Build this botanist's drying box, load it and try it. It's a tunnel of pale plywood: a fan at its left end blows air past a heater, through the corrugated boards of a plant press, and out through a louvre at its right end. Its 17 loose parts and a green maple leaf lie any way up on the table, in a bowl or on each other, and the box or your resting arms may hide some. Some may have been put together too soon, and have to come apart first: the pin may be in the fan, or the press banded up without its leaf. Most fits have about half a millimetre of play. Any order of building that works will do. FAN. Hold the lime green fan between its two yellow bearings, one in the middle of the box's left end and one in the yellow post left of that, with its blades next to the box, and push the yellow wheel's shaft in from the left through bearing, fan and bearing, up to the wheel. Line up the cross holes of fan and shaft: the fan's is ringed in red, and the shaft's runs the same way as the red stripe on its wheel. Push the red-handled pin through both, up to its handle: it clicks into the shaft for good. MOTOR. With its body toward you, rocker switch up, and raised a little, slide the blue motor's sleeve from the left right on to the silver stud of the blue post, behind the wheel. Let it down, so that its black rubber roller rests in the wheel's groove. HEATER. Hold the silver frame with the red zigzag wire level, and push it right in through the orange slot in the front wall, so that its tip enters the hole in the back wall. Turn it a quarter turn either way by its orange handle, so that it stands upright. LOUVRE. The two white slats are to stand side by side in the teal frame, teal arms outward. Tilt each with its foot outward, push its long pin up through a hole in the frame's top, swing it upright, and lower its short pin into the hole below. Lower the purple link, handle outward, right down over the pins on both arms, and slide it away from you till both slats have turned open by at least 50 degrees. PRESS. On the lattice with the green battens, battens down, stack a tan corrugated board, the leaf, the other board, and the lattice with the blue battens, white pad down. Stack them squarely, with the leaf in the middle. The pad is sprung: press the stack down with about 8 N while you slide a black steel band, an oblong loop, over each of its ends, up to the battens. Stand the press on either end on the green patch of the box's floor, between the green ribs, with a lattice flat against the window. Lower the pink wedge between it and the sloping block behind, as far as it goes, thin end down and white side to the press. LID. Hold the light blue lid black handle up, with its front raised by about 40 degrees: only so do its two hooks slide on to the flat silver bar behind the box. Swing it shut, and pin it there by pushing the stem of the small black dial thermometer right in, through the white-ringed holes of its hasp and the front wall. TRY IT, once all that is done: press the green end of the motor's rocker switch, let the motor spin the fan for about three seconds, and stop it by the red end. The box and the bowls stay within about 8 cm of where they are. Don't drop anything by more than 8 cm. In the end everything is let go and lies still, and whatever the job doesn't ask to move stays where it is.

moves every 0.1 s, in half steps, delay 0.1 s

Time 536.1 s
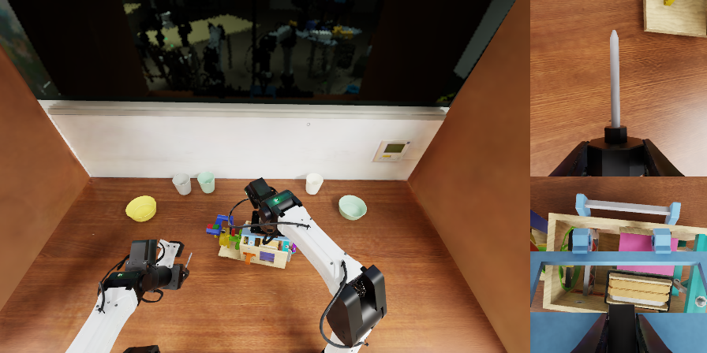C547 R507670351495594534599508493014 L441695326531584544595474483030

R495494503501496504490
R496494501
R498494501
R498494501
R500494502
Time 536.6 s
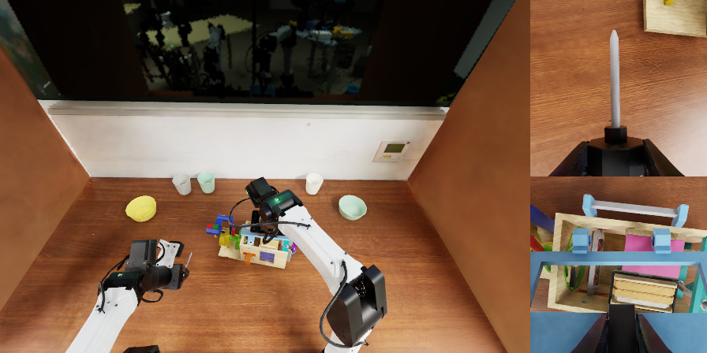C547 R506670352492594534599510495014 L441695326531584544595474483030

R500494502
R500494502
R500494500
R500494502
R500494502
R500494500
R500494502
R500494502
R500494502
R500494502
R500494502
R500496502
R500496502
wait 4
R501500504
R501502511
R503506513
R504514516
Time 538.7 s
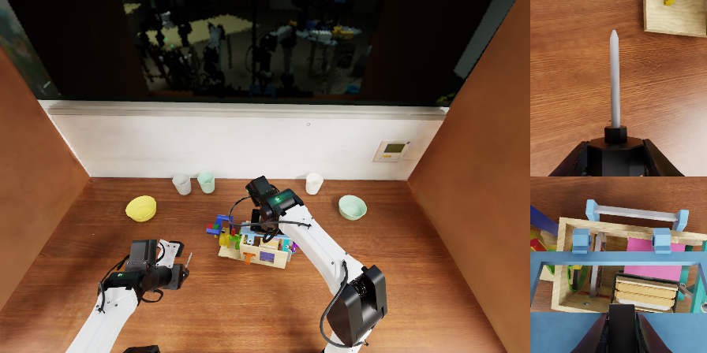C547 R506669353492593535599511495014 L441695326531584544595474483030

R503518513
R502520509
R500522506
R499522506
R499522504495498497490
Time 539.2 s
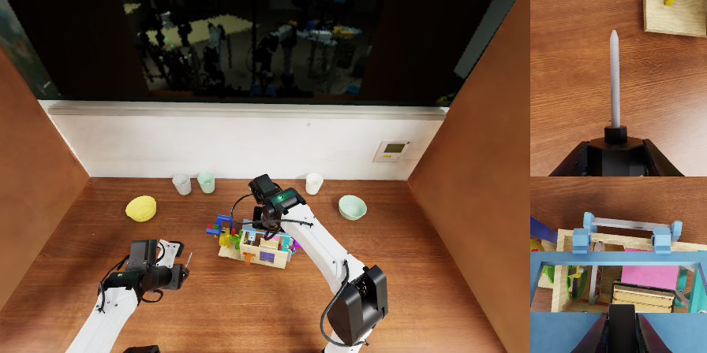C547 R507668354491593537599512494014 L441695326531584544595474483030

R497522503495498497490
R497522503495498497490
R497522503495498497490
R498520501
R498510501
R500504500
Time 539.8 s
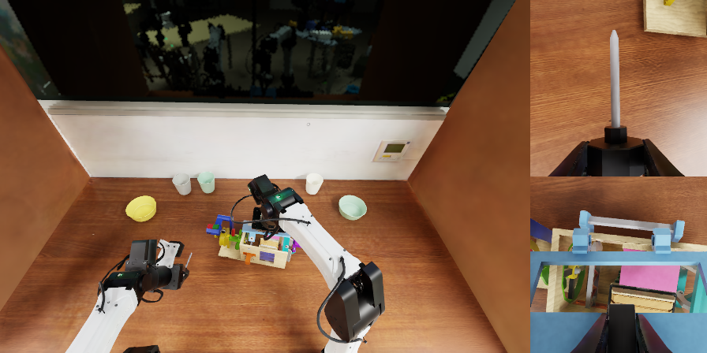C547 R507670355493593535599510494014 L441695326531584544595474483030

hold
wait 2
R500504498
R499506498
R499506498
R500506498
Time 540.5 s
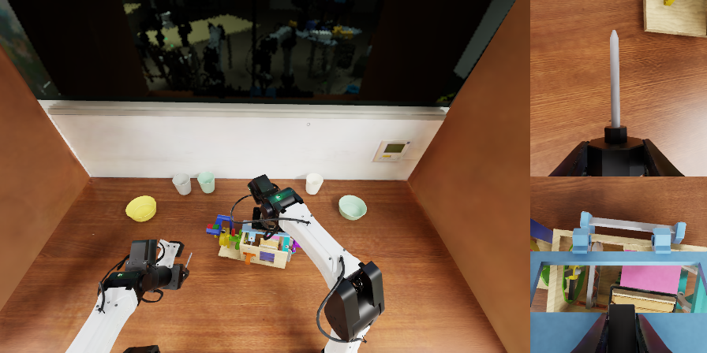C547 R507670355492593535599510495014 L441695326531584544595474483030

R501506496
R501506496
R501506496
R501506496
R501506496
R501506496
R501504496
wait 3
R502508499498500500490
R504516499496500499490
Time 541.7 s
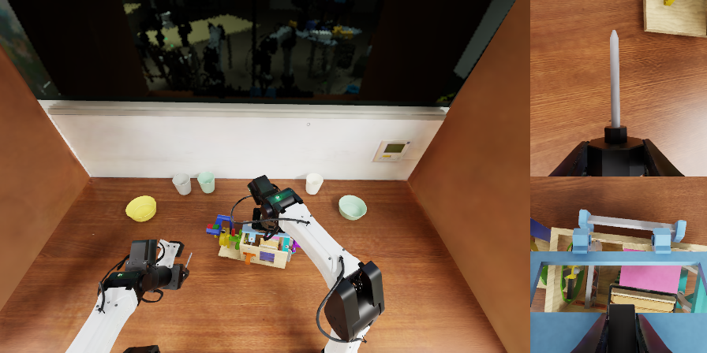C547 R507671355493594535599510495014 L441695326531584544595474483030

R506516501
R507516504
R510506501498500500490
R513498497500500502490
R516492496
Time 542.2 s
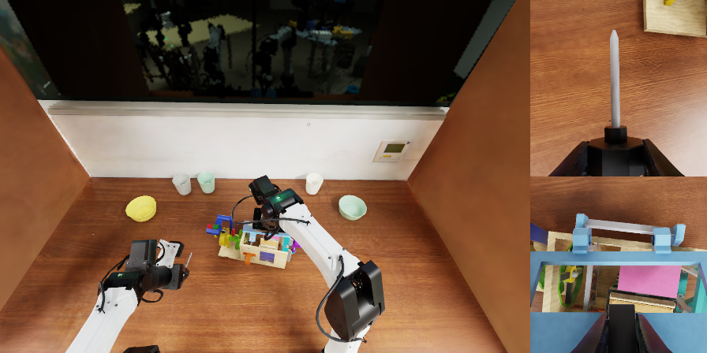C547 R507672356492593535599510494014 L441695326531584544595474483030

R517484492501498502490
R515484489
R515488489
R515490491500500500490
R516492494
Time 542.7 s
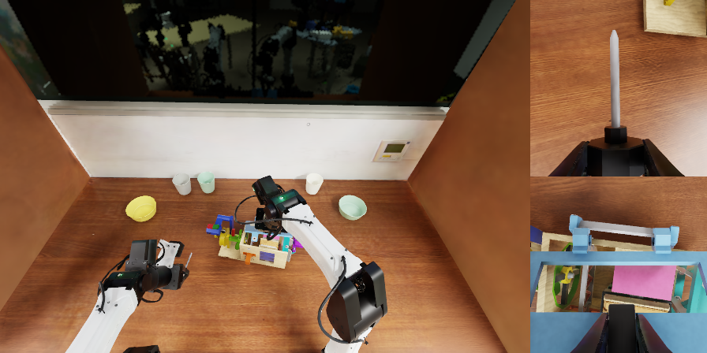C547 R509673356491593535599511495014 L441695326531584544595474483030

R513496497
R510500501499504498490
R509504504499504496490
R509504506499504496490
R509506506497504495490
R509506506497504495490
R507506506497504495490
R507504504
R507504504
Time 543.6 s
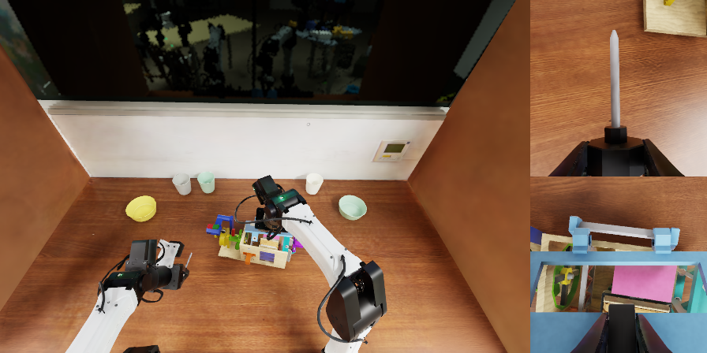C547 R509673357491593535599511495014 L441695326531584544595474483030

R507504504
R507504504
R507504504
R507502504
R507502504
R507502504
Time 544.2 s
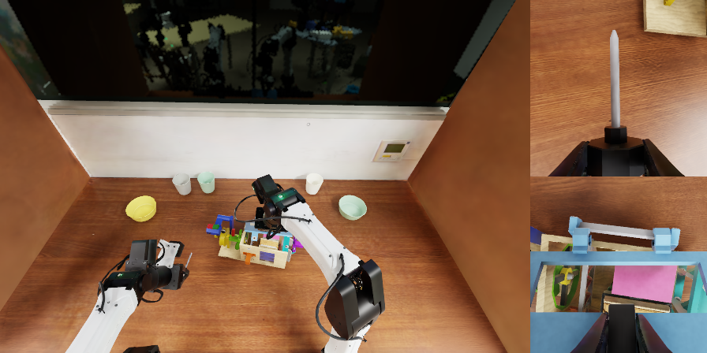C547 R509673357492594534599510495014 L441695326531584544595474483030

R508502502
R508502502
R508502502
R508502502
R506502501
R506502501
R506502501
R506502501
R506502501
R500504500499504496490
R494506499498506493490
R489508501498510491490
R487510503499512487490
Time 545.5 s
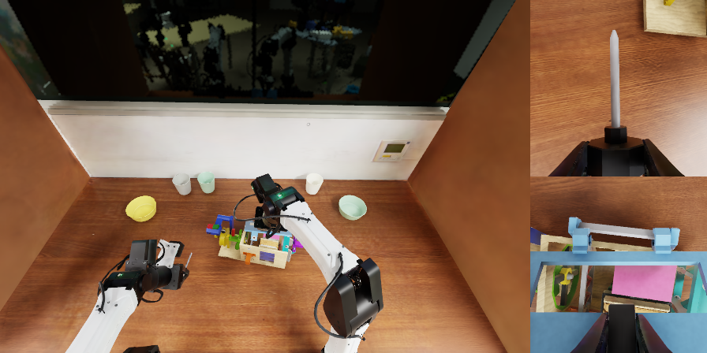C547 R508673357494594533599509493014 L441695326531584544595474483030

R486510505499512487490
R486510505499512487490
R492508508499510489490
R496506509500510492490
R497502503501504496490
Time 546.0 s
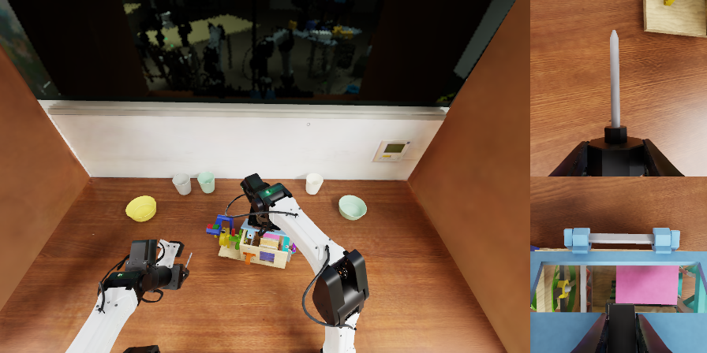C547 R506674359504594533598502482014 L441695326531584544595474483030

hold
hold
hold
R502504490510498494490
R503506480520498493490
R505514472532498490490
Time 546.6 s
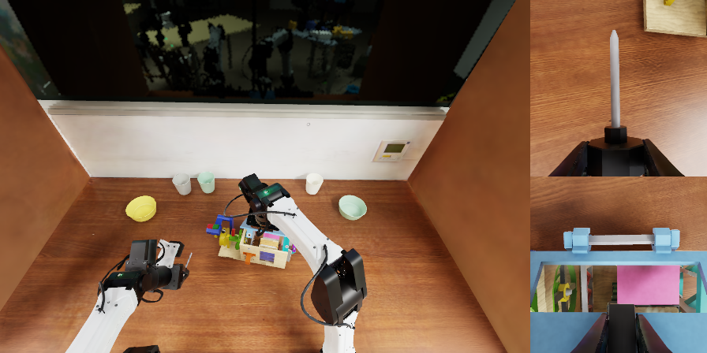C547 R506675359505593535598502481014 L441695326531584544595474483030

R506518470538496487490
R506520470541498486490
R507522473540498488490
R507522473540498488490
R509524473540498488490
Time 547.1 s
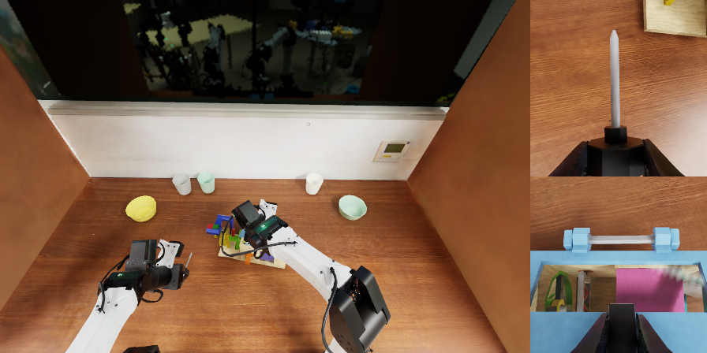C547 R505679356510578561598502482014 L441695326531584544595474483030

R510524478540498488490
R510524478538498487490
R511516482523498489490
R511514482517498490490
R510516484513498491490
